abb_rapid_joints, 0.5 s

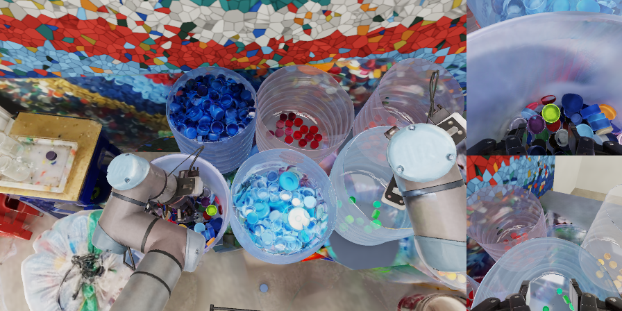R joints 90 -102 103 -104 -123 -111, 449 -394 396, 18 -54 -82, -95 -32 0, 49. L joints 57 -72 104 -131 -110 -110, 526 92 149, -6 -36 -93, -97 24 -3, 52. Camera 299 41 1005, 37 -9 -92, -23 -97 0
T_ROB_R: MoveAbsJ [90.0,-101.8,103.2,-103.6,-123.4,-111.1], vmax, fine, tool0;
T_ROB_R: g_MoveTo 49.3;
T_ROB_L: MoveAbsJ [57.0,-72.4,104.3,-131.2,-110.4,-109.6], vmax, fine, tool0;
T_ROB_L: g_MoveTo 51.6;

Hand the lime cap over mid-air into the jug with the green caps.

T_ROB_R: g_MoveTo 49.6;
T_ROB_L: MoveAbsJ [55.6,-70.3,107.4,-136.8,-110.2,-101.7], vmax, fine, tool0;
